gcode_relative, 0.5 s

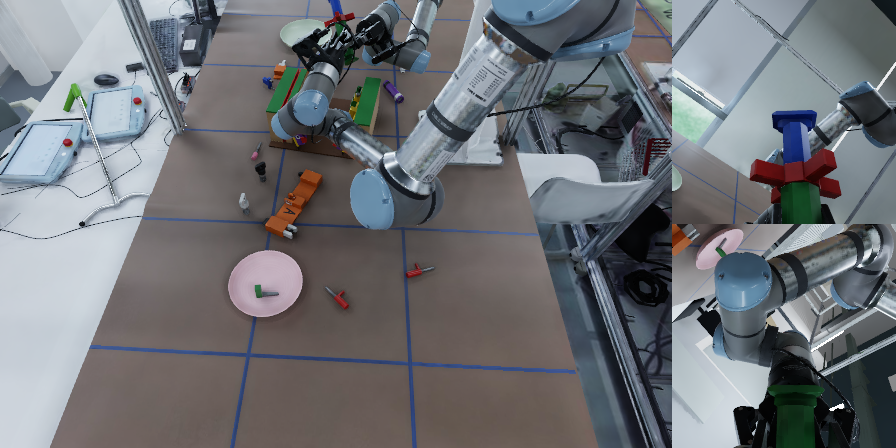R 381 51 372, 39 91 14, -74 22 63, 50. L 406 34 407, -21 -97 7, -77 21 61, 31. Camera 377 1112 1026, 3 -58 -82, -100 -4 0

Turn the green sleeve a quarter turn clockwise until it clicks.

T1 G91 G1 X2.1 Y5.4 Z0.3 A0.0 B0.0 C0.0 S49.6
T2 G91 G1 X-0.3 Y-0.2 Z-0.3 A0.0 B0.0 C0.0 S0.3
